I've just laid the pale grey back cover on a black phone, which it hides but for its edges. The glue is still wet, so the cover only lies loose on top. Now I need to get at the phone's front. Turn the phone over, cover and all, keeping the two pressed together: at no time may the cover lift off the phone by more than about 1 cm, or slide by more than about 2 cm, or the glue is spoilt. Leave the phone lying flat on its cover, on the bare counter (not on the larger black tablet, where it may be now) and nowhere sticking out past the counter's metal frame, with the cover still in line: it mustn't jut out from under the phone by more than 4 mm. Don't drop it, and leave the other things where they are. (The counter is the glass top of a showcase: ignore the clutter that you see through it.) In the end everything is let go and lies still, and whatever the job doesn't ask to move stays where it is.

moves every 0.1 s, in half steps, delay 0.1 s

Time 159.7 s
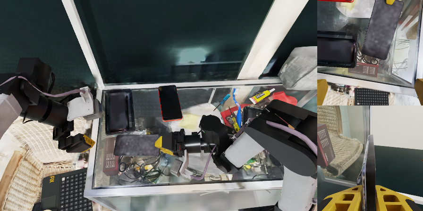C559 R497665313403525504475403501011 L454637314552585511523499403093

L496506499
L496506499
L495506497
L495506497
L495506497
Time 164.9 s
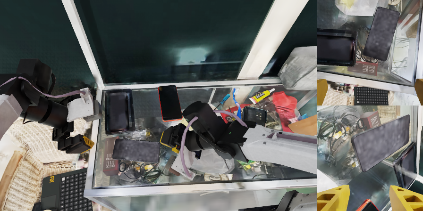C559 R507660312438577515427436525043 L454637314550586511523499403093

R504468507507498502500
R502480506506498500500
R500482508506498500500
R498480509507498502500
R500480508507498502500
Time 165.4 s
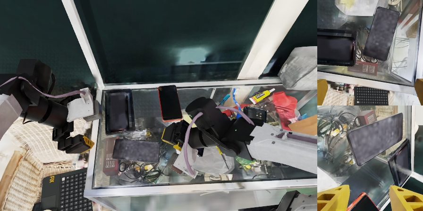C559 R508657312437576516428436524043 L454637314550586511523499403093

R500482508507498502500
R500482508507498502500
R500482508507498502500
R500482508507498502500
R500482508507498502500
R500482506
R499486504
R501494502
hold
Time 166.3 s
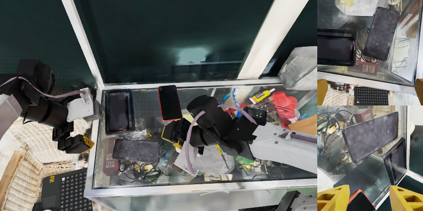C559 R507655313436575517428434522043 L454637314550586511523499403093

hold
hold
hold
hold
hold
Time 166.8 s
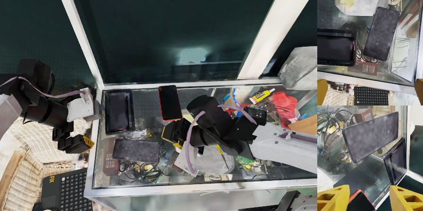C559 R507655313436575517428434522043 L454637314550586511523499403093

hold
hold
hold
hold
hold
